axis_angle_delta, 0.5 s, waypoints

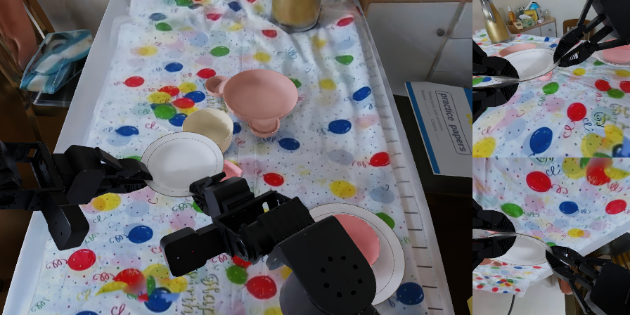R 436 -144 99, 66 45 -60, 53 27 80, 5. L 470 -41 98, 44 -68 -59, -27 52 -81, 7. Camera 16 -203 699, 64 0 -77, 0 -100 0

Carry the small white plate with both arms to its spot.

right position: -11.9 -7.3 -2.9; rotation: -0.04 0.08 -1.00 5.7; gripper: 0.0
left position: -10.9 -7.7 -2.9; rotation: 0.04 0.04 -1.00 5.6; gripper: 0.0
